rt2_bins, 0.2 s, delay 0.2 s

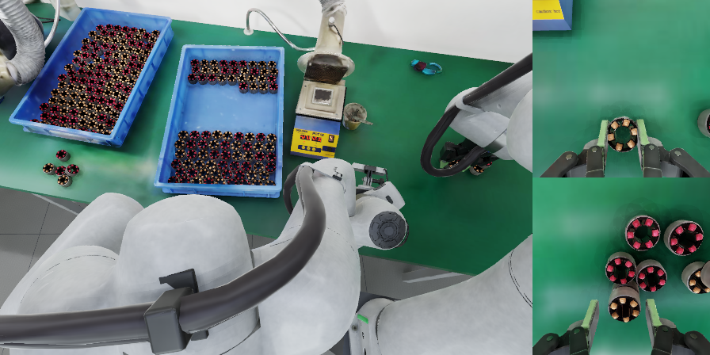R 483 -485 45, -2 0 -100, -1 -100 0, 55. L 319 -191 25, 48 0 -88, 1 -100 0, 34. Camera -2 -3 831, 40 8 -91, 19 -98 0

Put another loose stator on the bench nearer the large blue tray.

0 126 128 128 128 128 128 100 127 130 128 128 128 128 255
